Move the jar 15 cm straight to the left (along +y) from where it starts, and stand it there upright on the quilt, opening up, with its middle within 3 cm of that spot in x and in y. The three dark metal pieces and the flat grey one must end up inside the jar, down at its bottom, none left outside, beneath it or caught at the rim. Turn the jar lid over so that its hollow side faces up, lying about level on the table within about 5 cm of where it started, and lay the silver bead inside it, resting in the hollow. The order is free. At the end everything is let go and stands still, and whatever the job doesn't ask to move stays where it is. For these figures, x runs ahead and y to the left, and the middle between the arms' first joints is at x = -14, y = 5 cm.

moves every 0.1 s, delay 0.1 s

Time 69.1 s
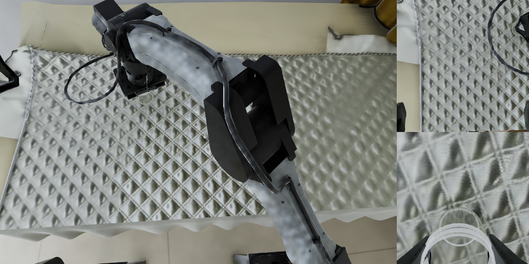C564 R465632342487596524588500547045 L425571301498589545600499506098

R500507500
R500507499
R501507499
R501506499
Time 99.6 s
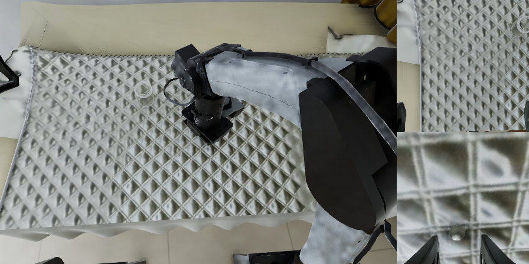C564 R506640313498600496569498428034 L425571301498589545600499506098

R503499509505501498500
R504500508504501498500
R504499508504502498500
R505499507504502498500
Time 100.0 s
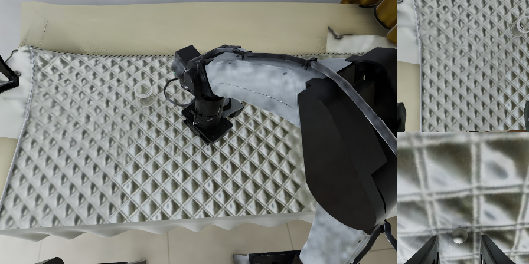C564 R505641314498600497569500428034 L425571301498589545600499506098

R504499506504501498500
R505499506503501498500
R504498506503501498500
R502497505503501499500
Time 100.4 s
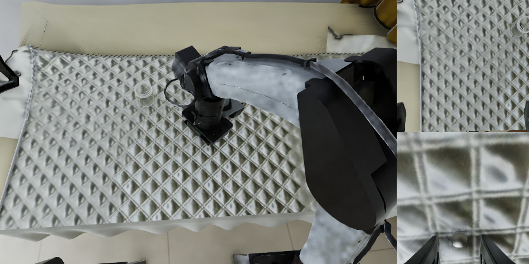C564 R506641314499600499569500428034 L425571301498589545600499506098

R501497504
R500498503
R500498501
R499498500
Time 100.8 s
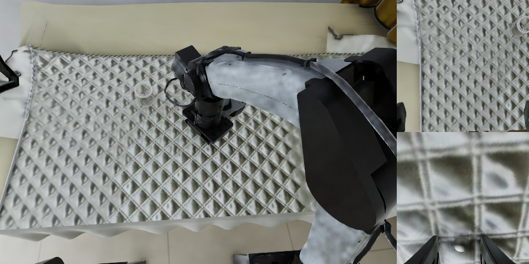C564 R506641315500600500569500427034 L425571301498589545600499506098

R500498500
R500498500
R500498500
R500498500
R500498500
R500498500
R500498500
R500498500
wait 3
